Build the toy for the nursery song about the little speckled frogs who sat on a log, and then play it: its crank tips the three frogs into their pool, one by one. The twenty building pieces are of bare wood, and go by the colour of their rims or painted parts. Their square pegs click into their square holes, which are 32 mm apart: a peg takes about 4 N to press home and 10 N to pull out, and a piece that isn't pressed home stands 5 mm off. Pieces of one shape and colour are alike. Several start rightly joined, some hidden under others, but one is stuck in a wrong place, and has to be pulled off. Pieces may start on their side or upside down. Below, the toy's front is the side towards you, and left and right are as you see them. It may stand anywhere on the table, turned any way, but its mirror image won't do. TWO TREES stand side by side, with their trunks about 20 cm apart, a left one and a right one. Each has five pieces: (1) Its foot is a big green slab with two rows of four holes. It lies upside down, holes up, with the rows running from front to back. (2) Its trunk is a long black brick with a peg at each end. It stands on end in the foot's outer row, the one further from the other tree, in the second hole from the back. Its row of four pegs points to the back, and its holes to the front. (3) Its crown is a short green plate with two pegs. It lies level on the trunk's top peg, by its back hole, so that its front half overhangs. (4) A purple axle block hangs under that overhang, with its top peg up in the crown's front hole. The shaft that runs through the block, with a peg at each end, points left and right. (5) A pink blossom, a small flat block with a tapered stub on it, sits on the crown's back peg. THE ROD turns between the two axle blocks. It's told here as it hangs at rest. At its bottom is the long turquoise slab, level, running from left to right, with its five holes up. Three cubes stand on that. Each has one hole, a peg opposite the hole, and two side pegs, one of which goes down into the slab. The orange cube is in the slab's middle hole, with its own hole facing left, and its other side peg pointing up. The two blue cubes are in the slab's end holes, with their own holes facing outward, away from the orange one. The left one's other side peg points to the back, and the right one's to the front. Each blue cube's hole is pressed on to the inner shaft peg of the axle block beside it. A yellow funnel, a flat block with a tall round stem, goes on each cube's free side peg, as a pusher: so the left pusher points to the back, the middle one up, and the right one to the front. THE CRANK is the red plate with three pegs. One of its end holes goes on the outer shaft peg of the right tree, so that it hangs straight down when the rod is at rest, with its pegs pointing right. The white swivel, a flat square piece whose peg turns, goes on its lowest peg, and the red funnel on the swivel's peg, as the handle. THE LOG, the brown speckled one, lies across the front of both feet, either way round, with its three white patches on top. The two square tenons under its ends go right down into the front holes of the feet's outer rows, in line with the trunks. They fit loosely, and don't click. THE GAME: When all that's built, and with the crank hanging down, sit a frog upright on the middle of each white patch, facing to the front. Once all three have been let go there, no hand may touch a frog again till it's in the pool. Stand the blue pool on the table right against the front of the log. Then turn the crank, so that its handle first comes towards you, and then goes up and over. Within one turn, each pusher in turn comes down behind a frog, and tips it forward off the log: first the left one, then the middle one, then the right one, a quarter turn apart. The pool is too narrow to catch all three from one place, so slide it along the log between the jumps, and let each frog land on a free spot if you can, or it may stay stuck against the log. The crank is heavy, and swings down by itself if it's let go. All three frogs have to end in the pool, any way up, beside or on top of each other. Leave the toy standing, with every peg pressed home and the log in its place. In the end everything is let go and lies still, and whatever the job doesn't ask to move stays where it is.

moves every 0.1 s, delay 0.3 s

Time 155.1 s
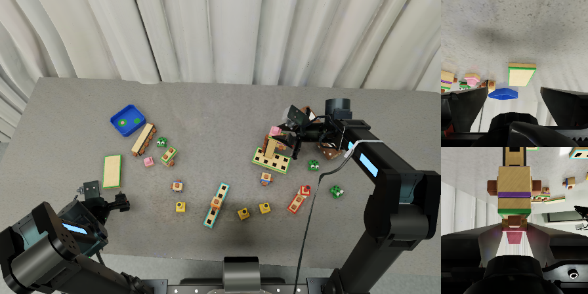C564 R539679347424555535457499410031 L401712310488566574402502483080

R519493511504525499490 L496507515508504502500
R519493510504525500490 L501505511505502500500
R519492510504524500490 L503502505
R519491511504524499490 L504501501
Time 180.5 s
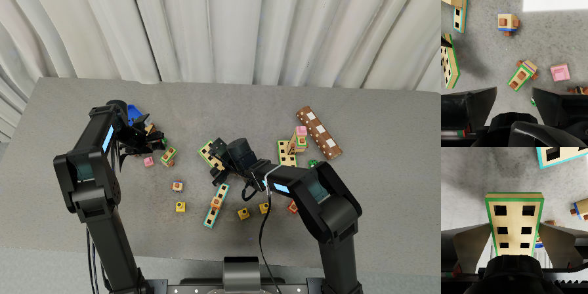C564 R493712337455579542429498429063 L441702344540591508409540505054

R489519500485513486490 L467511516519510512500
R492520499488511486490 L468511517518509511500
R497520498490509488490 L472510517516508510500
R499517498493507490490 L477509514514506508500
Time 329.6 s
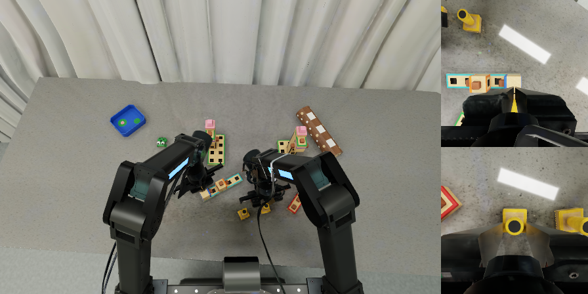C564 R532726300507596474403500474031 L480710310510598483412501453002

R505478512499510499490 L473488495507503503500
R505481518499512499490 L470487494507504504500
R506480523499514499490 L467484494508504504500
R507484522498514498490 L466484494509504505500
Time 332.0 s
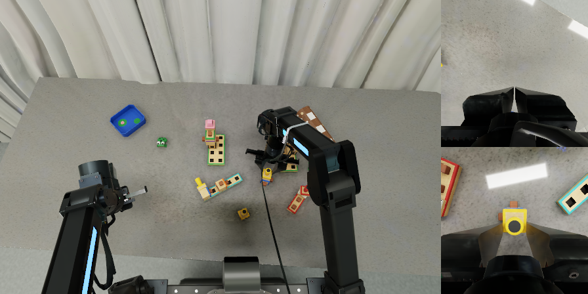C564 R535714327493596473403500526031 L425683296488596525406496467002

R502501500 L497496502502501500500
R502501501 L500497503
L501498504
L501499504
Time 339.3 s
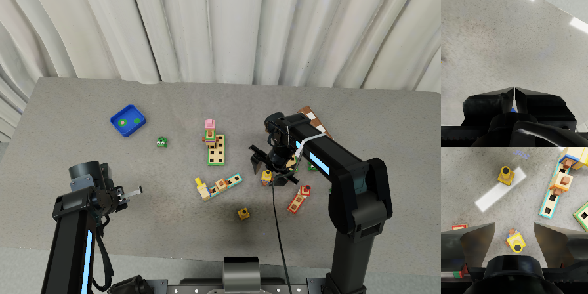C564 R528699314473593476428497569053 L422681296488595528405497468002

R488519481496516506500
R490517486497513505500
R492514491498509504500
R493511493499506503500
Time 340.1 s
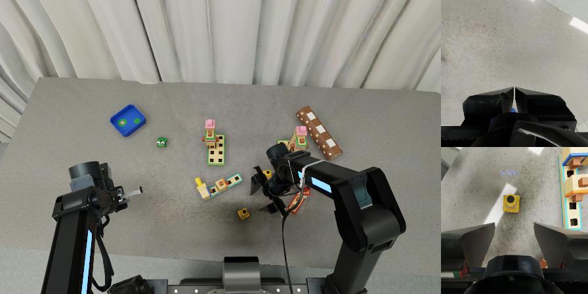C564 R522711300457588480457499590053 L422681296488595528405497468002

R496505497
R496505497499501502500
R496506496
R496504496
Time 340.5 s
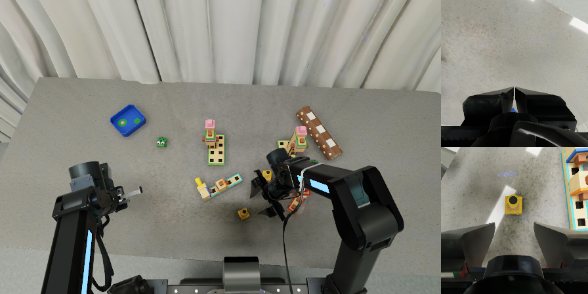C564 R522714299455587480460500592053 L422681296488595528405497468002

R496502497
R496499498
R497499498
R498499498
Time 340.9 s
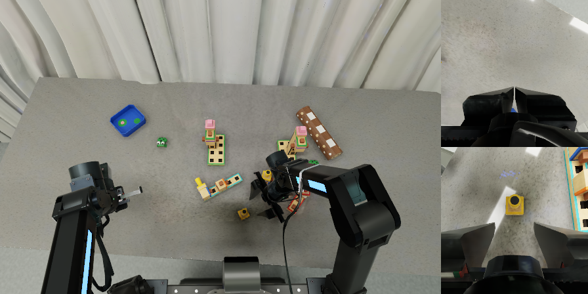C564 R521717298454587480461500592053 L422681296488595528405497468002

R498499498
R498499498
R498499498
R498499498
R498499498
R498499499
R498499499
hold
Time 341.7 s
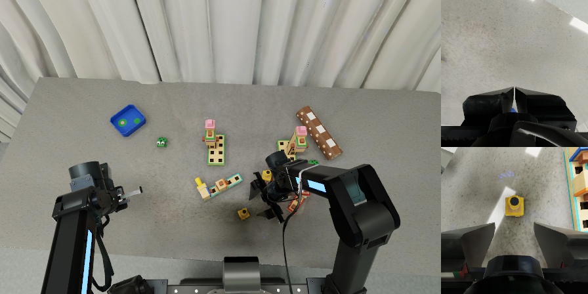C564 R521717298454587480461500592053 L422681296488595528405497468002

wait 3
R498502499
R497505499
R494509498
R493512498500501500500
R492514497
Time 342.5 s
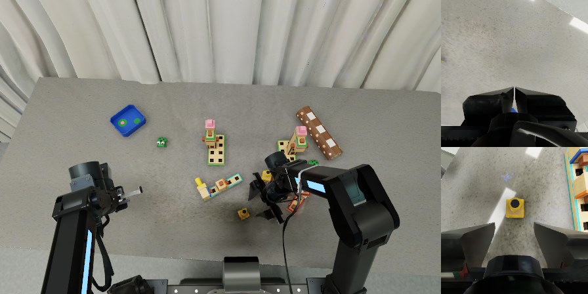C564 R520717297454586480460500592053 L422681296488595528405497468002

R493513498
R495509499
R496507500
R496507500
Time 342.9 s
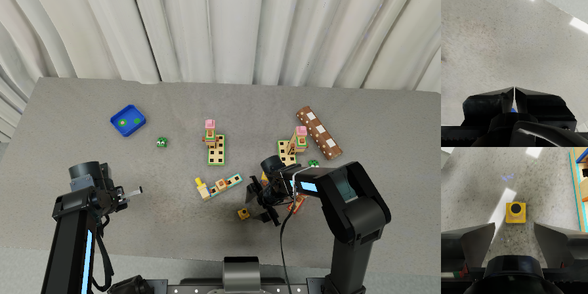C564 R518721296454586480461500592053 L422681296488595528405497468002

R496508499
R497506499
R497506499
R496507499
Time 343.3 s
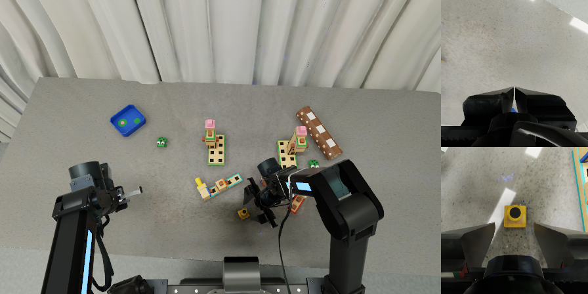C564 R516724296454586480461500592053 L422681296488595528405497468002

R497506499
R499503500
hold
R500500500499500500460
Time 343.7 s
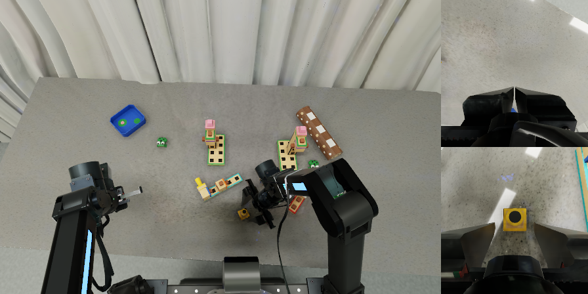C564 R515726295454586480461500592053 L422681296488595528405497468002

R500500500499500500460
R501501499499500500460
R501501499500500499470
R501501499500500499470
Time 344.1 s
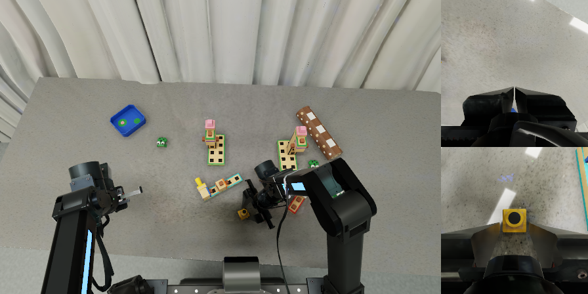C564 R515727295453586480461500592035 L422681296488595528405497468002

R501501500500500500470
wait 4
R501494500
R501488500
R500471501
R499460502500499499490
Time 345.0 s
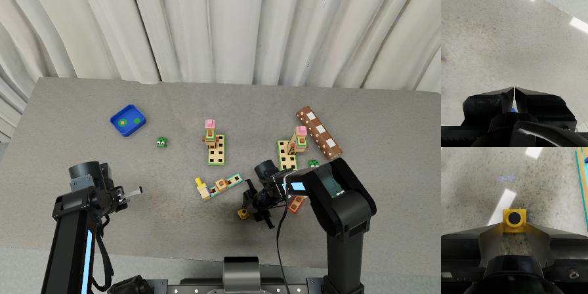C564 R514727295453586480461500592031 L422681296488595528405497468002

R491456512500497499490
R485460518499496499490
R482471522499496499490
R481481523498497499490
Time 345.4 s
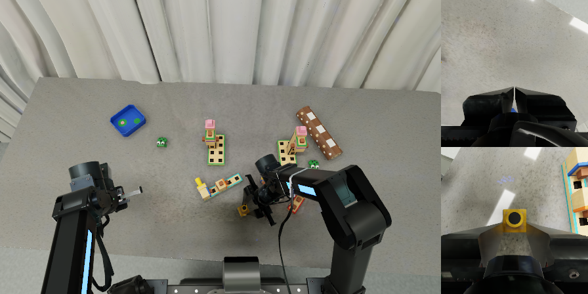C564 R513716297453586480461499592031 L422681296488595528405497468002

R487491515498498499490
R486492516498497499490
R482490522499497499490
R481490522500497500490
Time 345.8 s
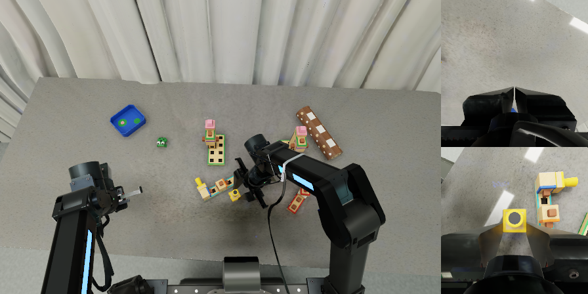C564 R506706307454586479457499590031 L422681296488595528405497468002

R485497518499497499490
R487504515498498499490
R489506512499498499490
R493508506
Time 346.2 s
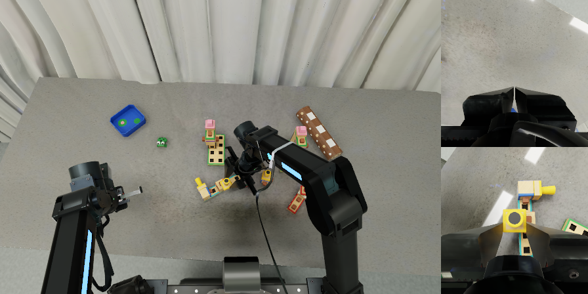C564 R500702315454586478455499589031 L422681296488595528405497468002

R497510502
R499511500
R499510501
R499509500
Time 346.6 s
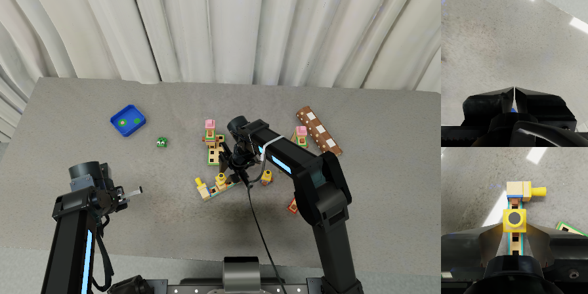C564 R496705319455586476453501588031 L422681296488595528405497468002

R499508500
R499507500
R499508501
R500505500
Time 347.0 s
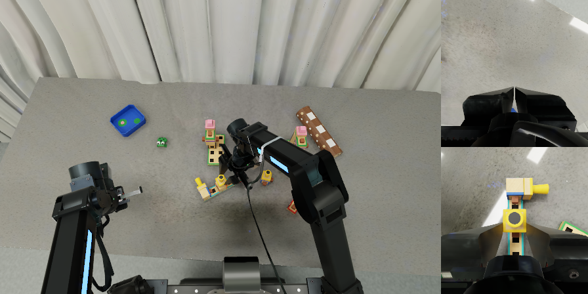C564 R496709319455586475453501588031 L422681296488595528405497468002

R500503500
hold
hold
hold
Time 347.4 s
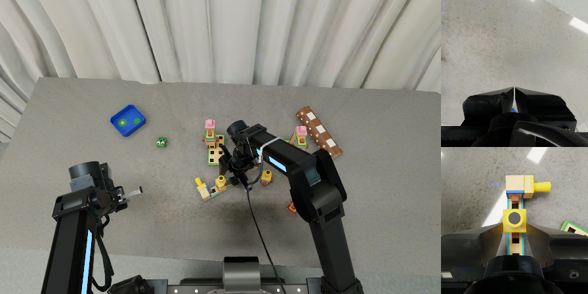C564 R496711319455586475453501588031 L422681296488595528405497468002

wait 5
R499500501500499500490
hold
hold
R501502498
R500504499
R500506499
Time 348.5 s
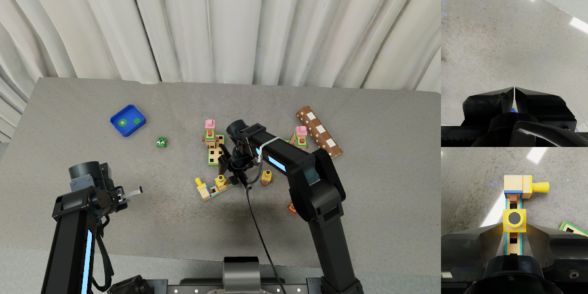C564 R496711320455586476452500588031 L422681296488595528405497468002

R500506499
R500506500
R502506499500499499490
R504507499500499498490
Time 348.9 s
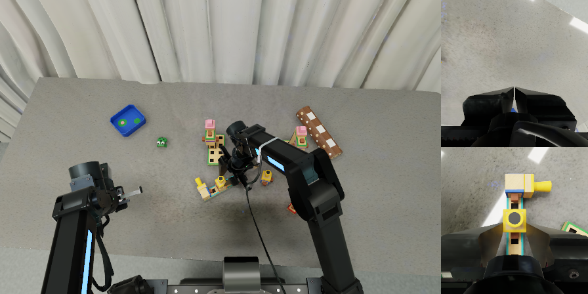C564 R496712320456586475452501588031 L422681296488595528405497468002

R504508499
R504509499
R504509499
R504508499
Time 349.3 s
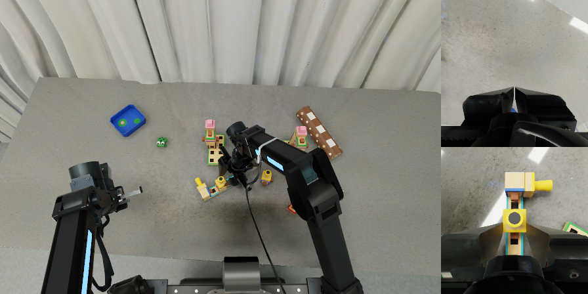C564 R496713320456586475451500587031 L422681296488595528405497468002

R505509499500500497490
R507510498500500496490
R508512498500500495490
R500500500500500500490
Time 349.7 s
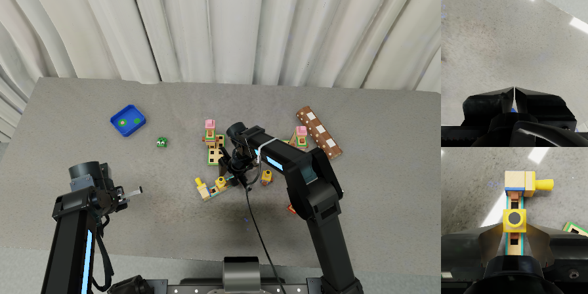C564 R496714320456586475451500587031 L422681296488595528405497468002

R500500500
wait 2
R501502499
R502504499499501499490
R503505498499501498490
R505507498500501497490
R506509498500501496490
R507510498499501496490
R508512497499501495490
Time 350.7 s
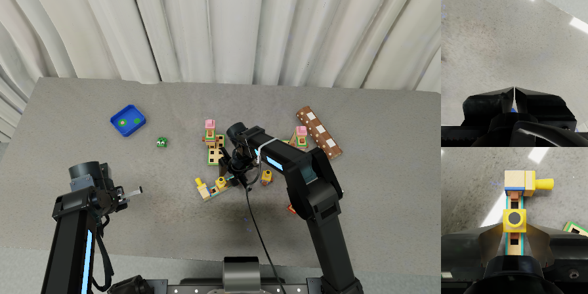C564 R496715320456586475451500587031 L422681296488595528405497468002

R510513497499501494490
R511515497499501493490
R512516497499501492490
R513518496499501492490
R515520496499501491490
R500500500500500500490
hold
R501503499
R501503499
R501503499499500499517
R501503499499500499517
R501503499500500499515
hold
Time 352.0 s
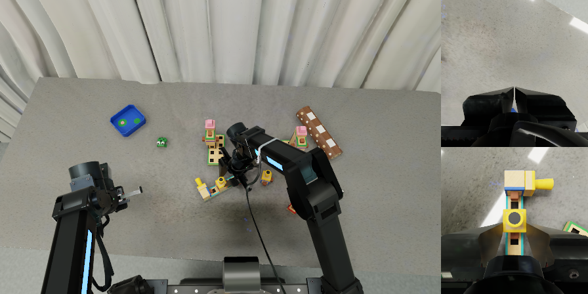C564 R496715320456586475451500587031 L422681296488595528405497468002

hold
hold
hold
R503494501
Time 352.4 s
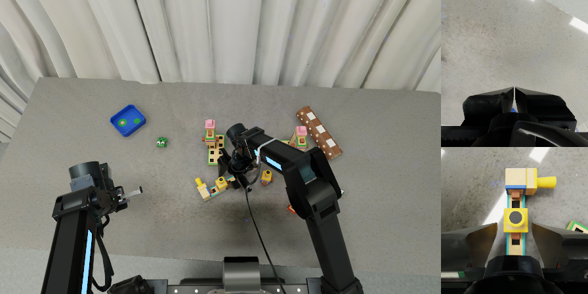C564 R496716319457586474451502587047 L422681296488595528405497468002

R505489503
R510480505
R514474507
R522472510502496498507
R529475511505491496507
R533480510507486494500
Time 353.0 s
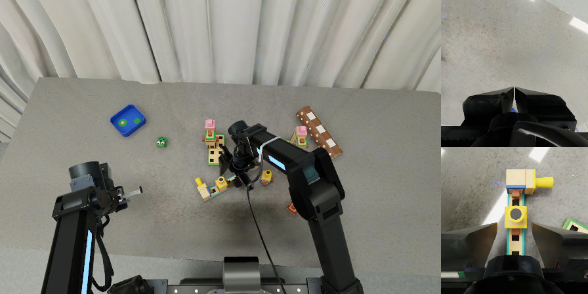C564 R498711320456586475451501587047 L422681296488595528405497468002

R532482509508483493500
R528486507508481493500
R526488506507480493500
R523490506507480494500
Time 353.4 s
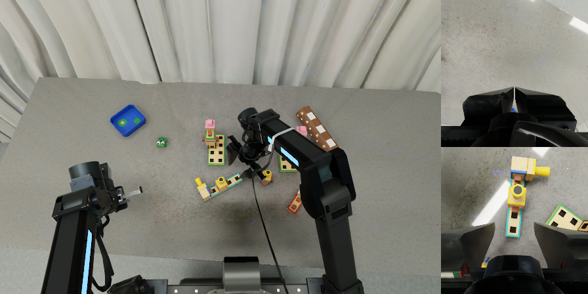C564 R507703325463590477442497581053 L422681296488595528405497468002

R522492506506480494500
R520495505505479494500
R519496505504479494500
R518498504504479494500
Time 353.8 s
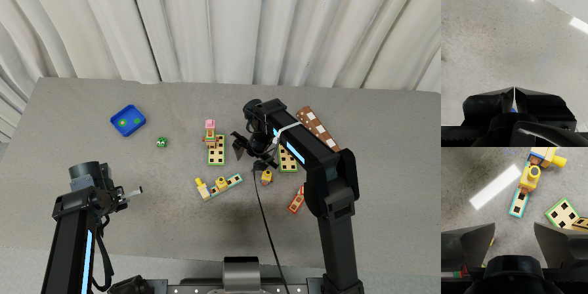C564 R516698328475595479423495564053 L422681296488595528405497468002

R517498504504479495500
R515499505503479495500
R514499506503479495500
R513500505502478495500
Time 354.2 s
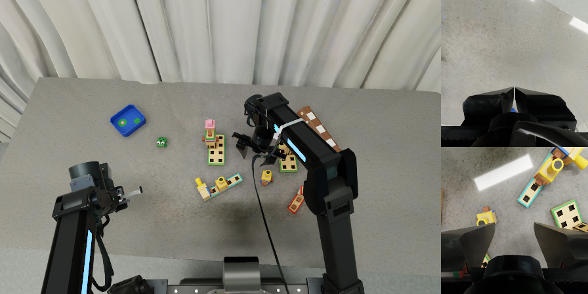C564 R522696330487597480409496542053 L422681296488595528405497468002

R512500505502478495500
R511501505501478495500
R510501505501478495500
R508501505500478495500
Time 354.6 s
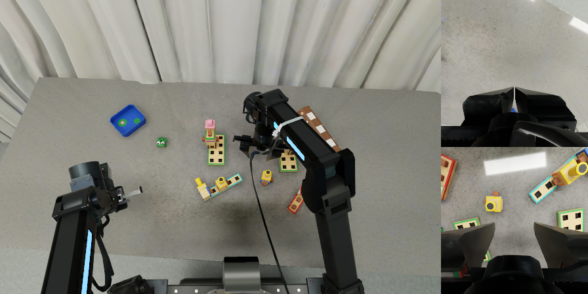C564 R526696333497598482401500516053 L422681296488595528405497468002

R508502506500478495500
R507502505500478495500
R507502505499478495500
R506502504498478495500
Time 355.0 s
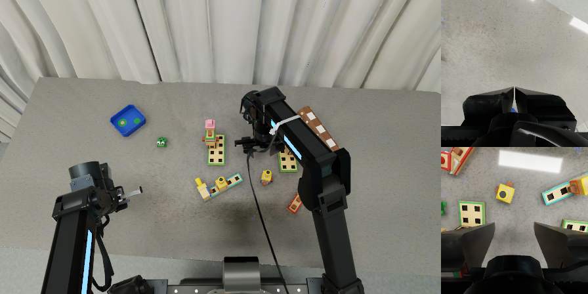C564 R530696335508599485401506490053 L422681296488595528405497468002

R506503503498479495500
R505504503497479495500
R503504503497479495500
R503505502495479494500
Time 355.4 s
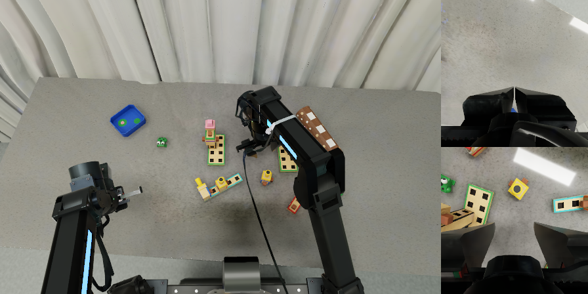C564 R532697337517598488408512463053 L422681296488595528405497468002

R502504501495479494500
R502506499494479495500
R501506498494479495500
R499508497493480495500
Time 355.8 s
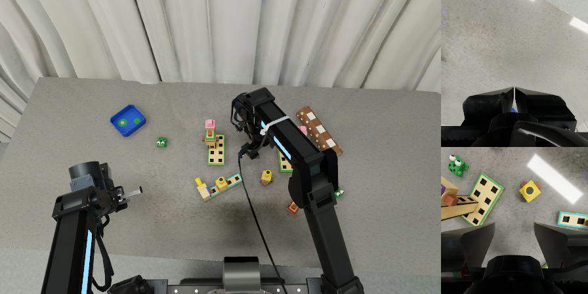C564 R533698338527596490421516440053 L422681296488595528405497468002

R497510496492480495500
R495513492490480495500
R495514490489481495500
R493515487489483495500
